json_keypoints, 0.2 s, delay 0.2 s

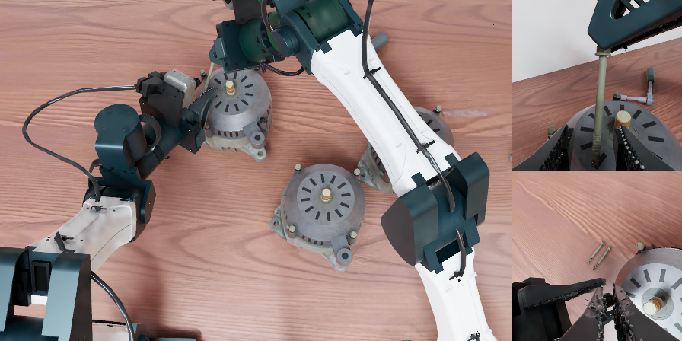R 435 127 236, 19 70 -69, 50 -67 -54, 8. L 405 156 182, 84 -49 -22, -51 -86 0, 24. Camera -3 1 921, 35 8 -93, 5 -100 -7
{"right": {"points": [411.4, 42.5, 318.5, 427.5, 136.0, 243.7, 441.5, 117.3, 228.5]}, "left": {"points": [303.6, 214.9, 208.3, 393.5, 136.7, 181.9, 415.8, 174.9, 182.0]}}

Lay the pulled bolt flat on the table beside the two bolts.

{"right": {"points": [411.4, 42.5, 318.5, 428.6, 134.5, 242.5, 440.4, 118.8, 229.7]}, "left": {"points": [310.7, 210.3, 217.7, 399.9, 130.6, 193.7, 423.2, 168.4, 195.6]}}
